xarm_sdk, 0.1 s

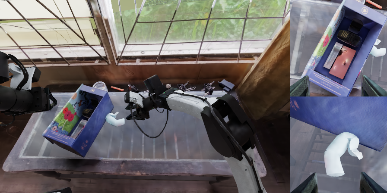R 362 121 81, -13 86 -49, 99 14 0, 49. L 273 357 302, 48 5 -88, 15 -99 2, 60. Camera 4 1 709, 58 6 -81, 2 -100 -6
right.set_servo_cartesian([361.9, 121.4, 81.5, -179.6, -60.5, 98.0])
right.set_gripper_position(427)
left.set_servo_cartesian([273.2, 356.9, 302.5, 178.4, -28.9, 9.5])
left.set_gripper_position(515)

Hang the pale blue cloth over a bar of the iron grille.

right.set_servo_cartesian([353.3, 133.3, 73.1, -177.4, -61.5, 100.1])
right.set_gripper_position(425)
left.set_servo_cartesian([273.2, 357.0, 302.5, 178.4, -28.9, 9.5])
left.set_gripper_position(524)
